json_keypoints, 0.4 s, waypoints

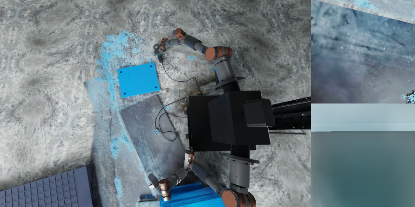R 377 -884 31, 10 -33 -94, -96 -29 0, 72. L 467 440 360, 29 -1 -96, 58 -80 19, 72. Camera 444 62 1497, -1 -21 -98, -100 3 0
{"right": {"points": [364.7, -844.4, 143.5, 420.7, -870.8, 30.9, 332.7, -897.7, 31.0]}, "left": {"points": [431.8, 441.4, 474.7, 493.7, 403.1, 368.8, 440.8, 476.3, 351.4]}}

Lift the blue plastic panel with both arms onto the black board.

{"right": {"points": [364.3, -842.7, 149.1, 420.0, -868.7, 36.2, 332.0, -895.6, 36.6]}, "left": {"points": [431.9, 441.4, 474.9, 493.8, 403.0, 369.0, 440.9, 476.3, 351.5]}}
